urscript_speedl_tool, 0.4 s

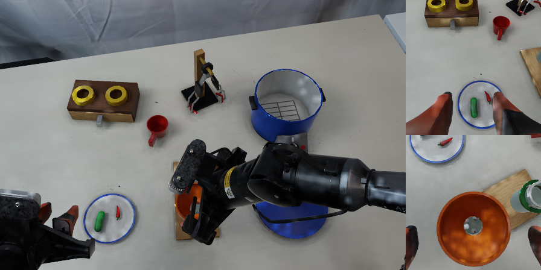R -3 599 232, -42 88 20, 42 0 91, 99. L -225 548 187, 10 64 76, 99 0 -13, 34. Camera 743, 0 86 52, 100 0 0

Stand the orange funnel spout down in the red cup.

speedl(in_tool([-0.006, -0.007, 0.031, 0.00, 0.00, 0.00]), a=5) # right
rq_move(0) # right
speedl(in_tool([0.000, 0.002, 0.000, -0.01, 0.00, 0.00]), a=5) # left
rq_move(167) # left
